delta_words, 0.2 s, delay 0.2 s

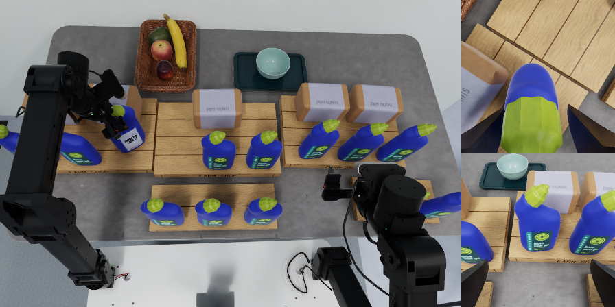R 304 636 216, -2 61 79, 100 0 2, 88. L -251 735 381, 31 93 19, 56 -1 -83, 52. Camera 932, 5 93 37, 100 -6 0

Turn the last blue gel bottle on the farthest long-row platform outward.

R right 0 tipaway 0 close 1 L left 1 down 3 away 1 ccw 1 tipleft 1 close 52
